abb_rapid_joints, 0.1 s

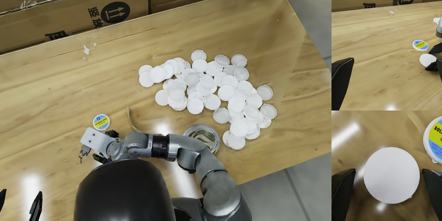R joints -63 -5 54 9 67 55 -35, 261 115 11, 43 47 -77, 75 -67 1, 65. L joints 11 17 79 -40 -23 49 -84, 152 286 164, 91 -33 -24, -33 -94 4, 82. Camera 65 -40 763, 32 -9 -94, -26 -97 0
T_ROB_R: MoveAbsJ [-63.2,-4.6,54.2,8.6,67.4,55.0,-35.1], vmax, fine, tool0;
T_ROB_R: g_MoveTo 64.9;
T_ROB_L: MoveAbsJ [11.1,16.6,79.4,-40.3,-22.6,49.3,-83.6], vmax, fine, tool0;
T_ROB_L: g_MoveTo 81.8;

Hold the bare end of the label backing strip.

T_ROB_R: g_MoveTo 65.6;
